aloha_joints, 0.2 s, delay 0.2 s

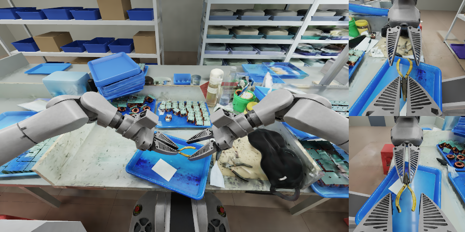R joints -59 -62 -22 -126 26 -33 62, 230 -36 107, -1 75 -66, 100 1 0, 70. L joints 58 65 26 -126 -30 31 -58, 231 28 103, 0 -76 -65, -100 -1 1, 15. Base. Camera -109 27 580, 75 1 -66, 1 -100 0
[1.005, 1.127, 0.447, -2.192, -0.524, 0.540, -1.006, 0.13, -1.030, -1.086, -0.382, -2.199, 0.457, -0.578, 1.085, 0.59, 0.000, 0.000, 0.000]

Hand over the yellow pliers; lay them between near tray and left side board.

[1.056, 1.180, 0.386, -2.175, -0.557, 0.486, -1.009, 0.00, -1.055, -1.120, -0.334, -2.187, 0.477, -0.543, 1.099, 0.60, 0.000, 0.000, -0.001]
